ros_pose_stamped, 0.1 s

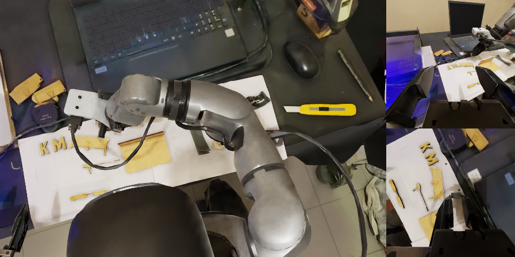R 290 89 51, 20 43 -88, 90 -44 -1, 18. L 161 277 148, 88 -38 -28, -38 -92 4, 80. Camera 72 -39 736, 21 -7 -97, -28 -96 0
right_pose: {position: {x: 0.2905, y: 0.0889, z: 0.0508}, orientation: {x: -0.822, y: -0.514, z: -0.205, w: 0.132}}
right_gripper: {position: 0.0175}
left_pose: {position: {x: 0.1605, y: 0.2773, z: 0.1476}, orientation: {x: 0.786, y: -0.144, z: 0.587, w: 0.133}}
left_gripper: {position: 0.0798}

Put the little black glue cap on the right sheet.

right_pose: {position: {x: 0.2935, y: 0.0908, z: 0.0565}, orientation: {x: -0.822, y: -0.510, z: -0.214, w: 0.138}}
right_gripper: {position: 0.0111}
left_pose: {position: {x: 0.1605, y: 0.2771, z: 0.1478}, orientation: {x: 0.786, y: -0.144, z: 0.587, w: 0.133}}
